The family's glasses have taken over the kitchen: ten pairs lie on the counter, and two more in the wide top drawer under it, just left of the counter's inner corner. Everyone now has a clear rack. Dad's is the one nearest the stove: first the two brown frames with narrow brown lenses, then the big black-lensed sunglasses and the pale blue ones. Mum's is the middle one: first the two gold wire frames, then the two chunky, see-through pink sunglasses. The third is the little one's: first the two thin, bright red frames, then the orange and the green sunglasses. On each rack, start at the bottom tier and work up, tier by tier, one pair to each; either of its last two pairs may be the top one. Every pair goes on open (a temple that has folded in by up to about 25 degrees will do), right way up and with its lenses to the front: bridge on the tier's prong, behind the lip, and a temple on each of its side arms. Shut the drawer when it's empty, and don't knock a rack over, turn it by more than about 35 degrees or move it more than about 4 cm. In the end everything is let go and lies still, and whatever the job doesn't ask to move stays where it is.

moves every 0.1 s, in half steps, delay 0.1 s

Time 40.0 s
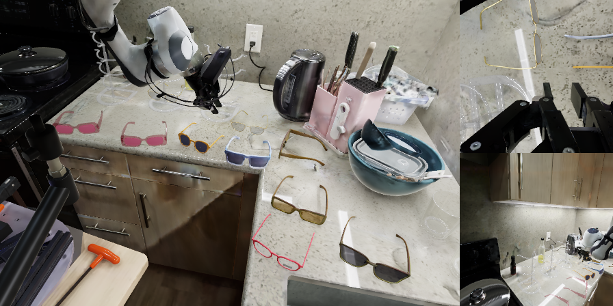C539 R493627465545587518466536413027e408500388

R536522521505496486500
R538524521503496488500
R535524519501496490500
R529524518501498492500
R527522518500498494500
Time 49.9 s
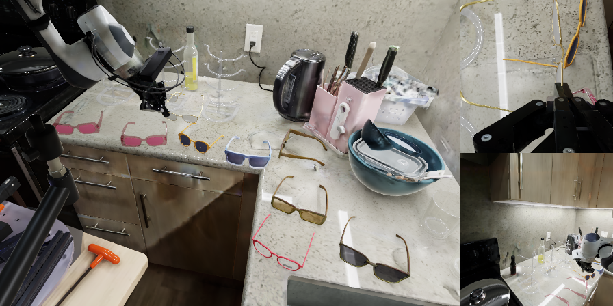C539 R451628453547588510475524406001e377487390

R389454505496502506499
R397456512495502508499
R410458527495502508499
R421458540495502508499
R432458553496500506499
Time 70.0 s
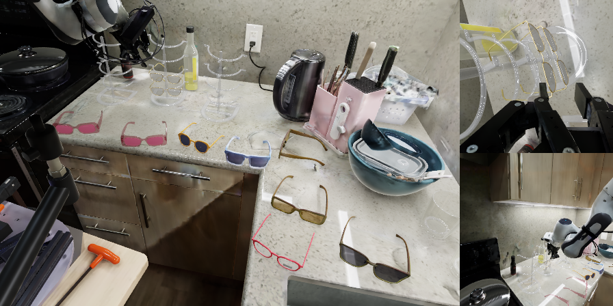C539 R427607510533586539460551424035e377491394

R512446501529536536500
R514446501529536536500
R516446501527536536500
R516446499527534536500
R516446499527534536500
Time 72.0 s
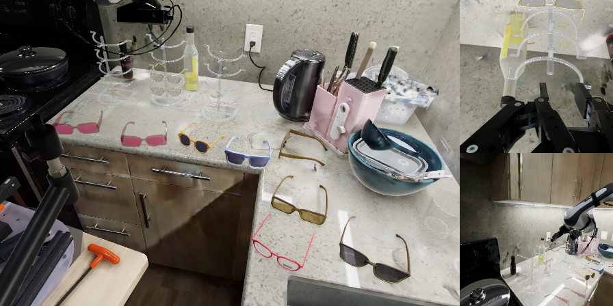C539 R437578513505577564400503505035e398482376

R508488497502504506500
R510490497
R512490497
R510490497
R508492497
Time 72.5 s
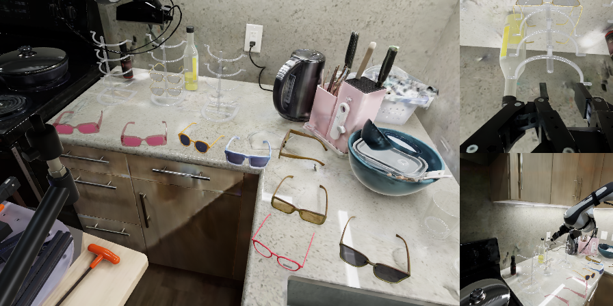C539 R438577513505577564400500507035e398482376

R504496498
hold
hold
hold
hold
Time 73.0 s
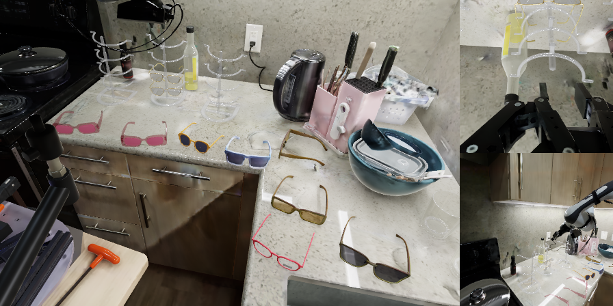C539 R438576513504577564400499508035e398481375

hold
hold
R501526518
R503550538
R503548538
R508558553
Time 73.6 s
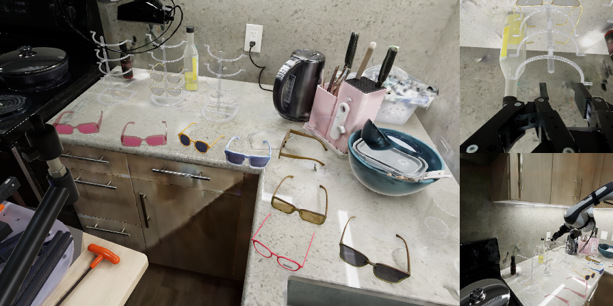C539 R438578513503577564400499507035e398483377

R511556557
R514546553
R516544551502502494500
R516540547502502494500
R517536543502502494500
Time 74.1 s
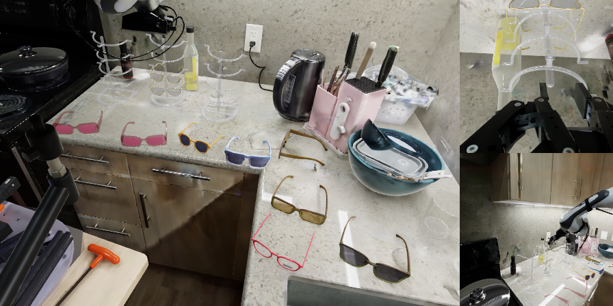C539 R437587520501578563400497506035e401489383

R515530539502504494500
R513526535502504494500
R513524533502504494500
R511522533502504494500
R512522531502504494500
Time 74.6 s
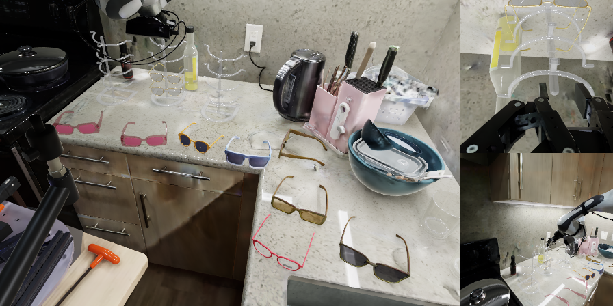C539 R438590523501578563400498505035e402493386

R512524531502504494500
R510520527502504496500
R510516523502506496500
R511512519502506496500
R511510517502506494500
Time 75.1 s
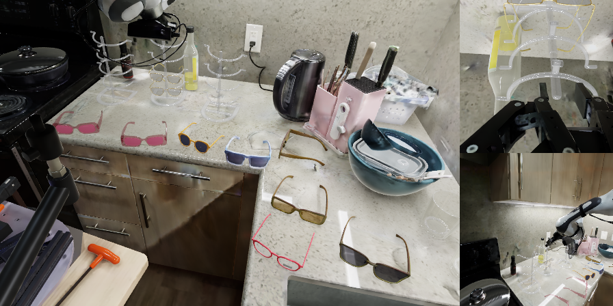C539 R438592525501577563400497505035e402495388

R509508515502504494466
R509508515502504494466
R507508513502504496469
R505508508502504496479
R504504504502502498488
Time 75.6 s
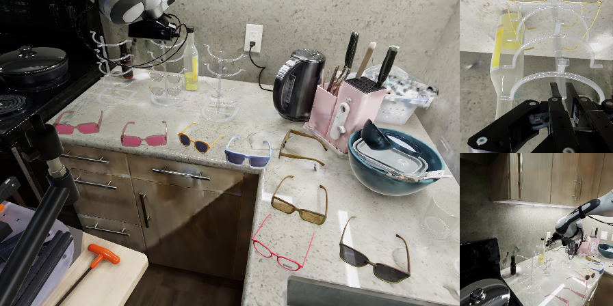C539 R439593527503577564400499506012e402497389

R502504502500500500489
R500504498500500500489
R500504498
R500504496
R500504496
R500504496
R500504496
R500504496
R500504496
R500504496
R500504496
R500504496
R500504496
R500504496
R499504488498504500490
R500504480498506500490
R498506470498510500490
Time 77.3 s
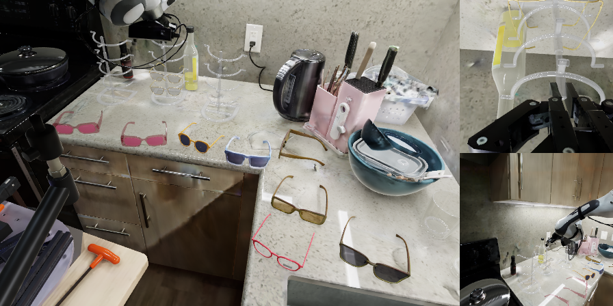C539 R439593527505576565400500508012e402497390

R495506461498512500490
R494506453496512502490
R492506445496512502490
R490506449494510502490
R488508447494508502490
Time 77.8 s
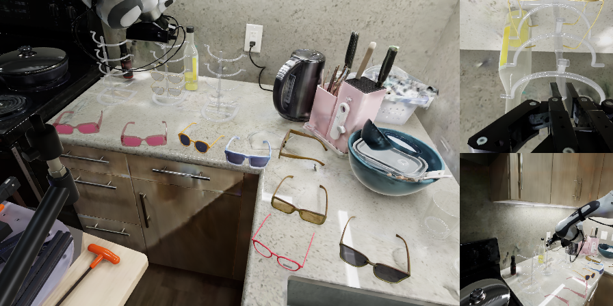C539 R440593526509574566401500514012e401496390

R486508447492508503490
R488508447492508503490
R488508447492510503490
R486508447494510504490
R486506447494510504490
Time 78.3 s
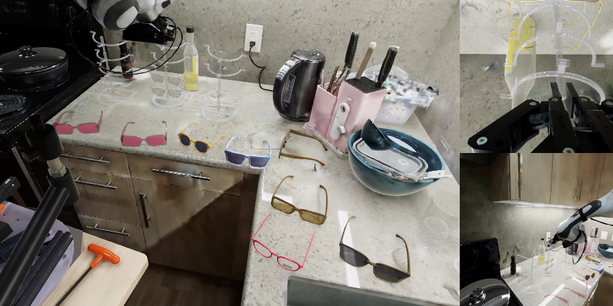C539 R441593522513575565402501518012e399494389

R486506453494508504490
R485508457494506504490
R485508463494504504490
R487506467494502504490
R486508469494502505490
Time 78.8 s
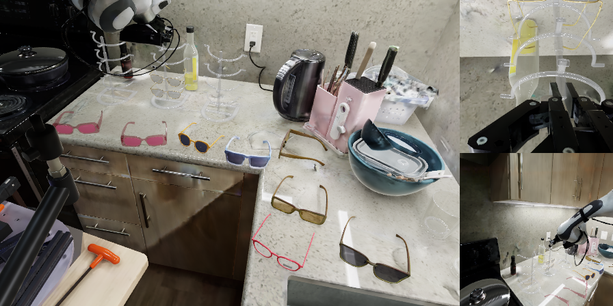C539 R440593520515574565402501521012e397492388

R486508469494502505490
R486506469494502505490
R486506471494500504490
R491502481494502504490
R495498490496502504490
R495498492
R495496492
R495492492
R491492487
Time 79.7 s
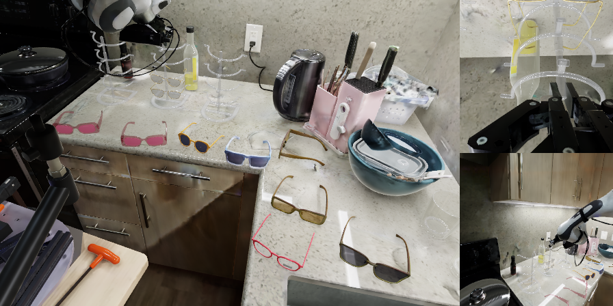C539 R440593520515575565402501522012e397492388

R489492483
R488492477
R486492473
R484494471
R485494467
R486496469
R486498471
R486502473
R486504473
R486504473
R488502473
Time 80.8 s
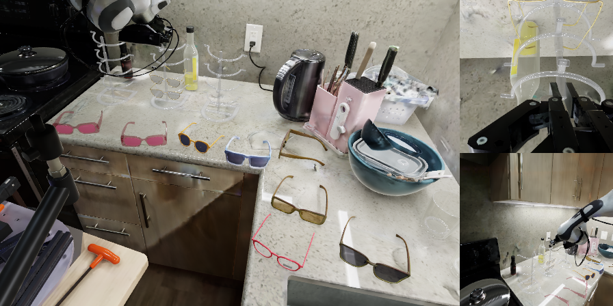C539 R440593519516575565403501522012e397492388

R486504473
R486504475
R486504475
R486504475
R486502475
R486504475
R488498479
R489492483
R489486483
R489478483
R489478483
R489480483
R489480483
R489480483
R489480483
R489480483
R491480485
R493478489
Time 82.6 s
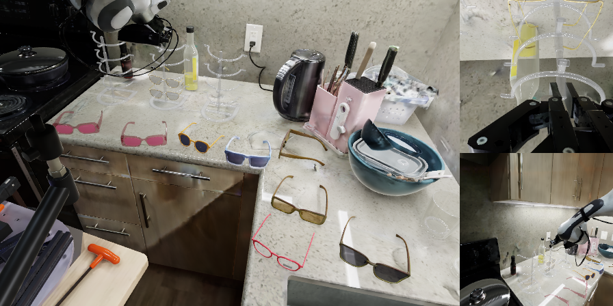C539 R440593518515575564403500523012e396491387

R496482494
R498490498
hold
R502506504
R502506504
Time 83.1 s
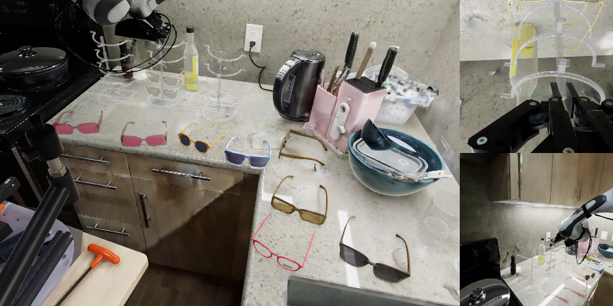C539 R439589516514576563403499523012e395488385

R504504506
R504504506
R504504506
R504504506
R504504506
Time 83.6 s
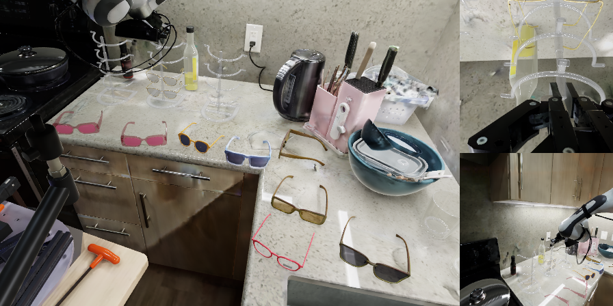C539 R439590516514576563403500522012e395488385

R504502506
R503502508
R503500508
R503498508
R502498506
R502498504
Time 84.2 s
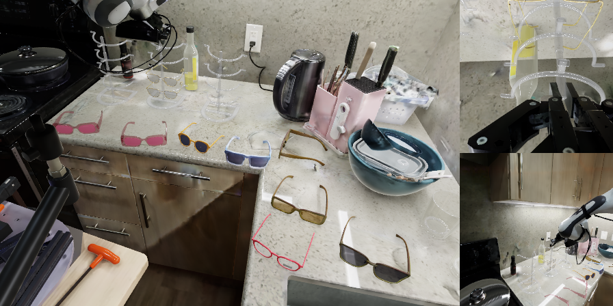C539 R439590516514576563403500522012e395489386

hold
hold
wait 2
R496502496502500498490
R495506490502500494490
R495508488
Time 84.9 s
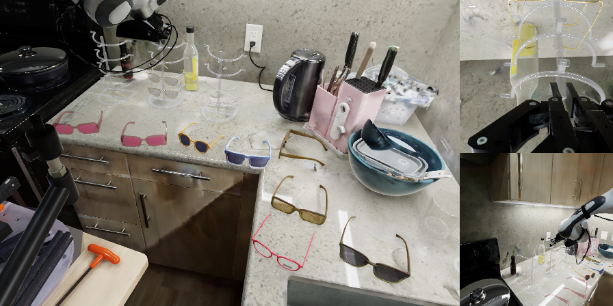C539 R439590517515576564403500522012e395489386

R491512483
R489514483
R491512485
R493510487
R493508489
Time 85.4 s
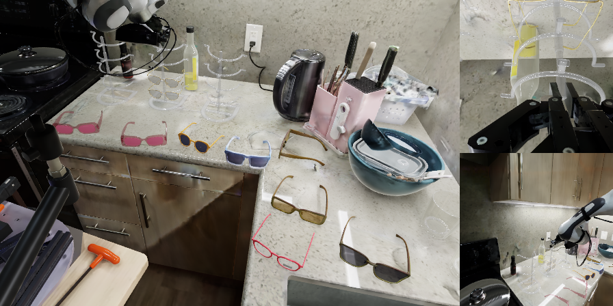C539 R439592516516575564403502522011e395489387

R495504490
R495502490
R495500490
R495500490
R495500490
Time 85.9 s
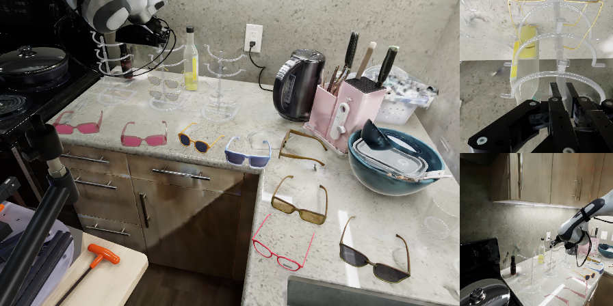C539 R439593516516575564403502523011e395490387

R497500490
R497500490
R497500490
R497500492
R498500494
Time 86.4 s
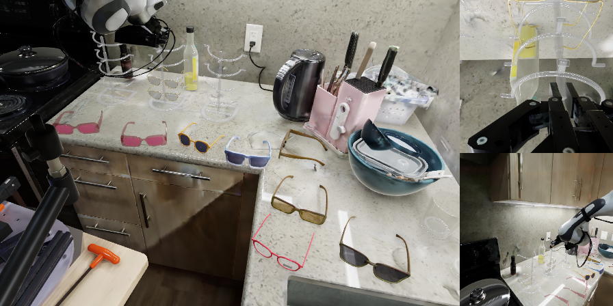C539 R439593515516574565403502523011e396490386

R498500496
hold
hold
hold
hold
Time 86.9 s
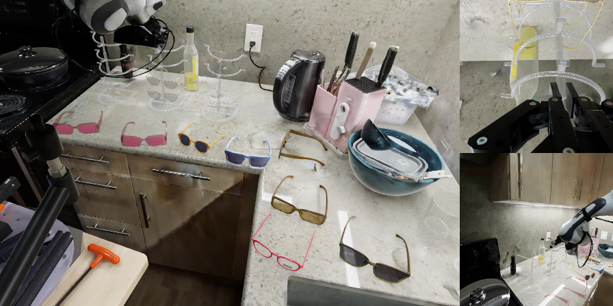C539 R438593515516575564403502523011e395489386

hold
R502500500500500500523
R502500500500500500523
R502500500500500500522
R500500502500500500512
hold
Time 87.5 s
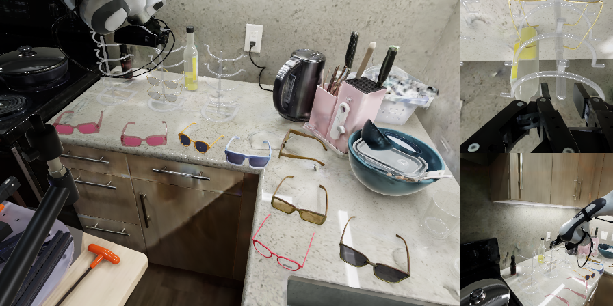C539 R438593514517575564403502523033e395489386

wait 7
R497490492
R495480484
R493464467
R490450451500502504500
R497448438499508508500
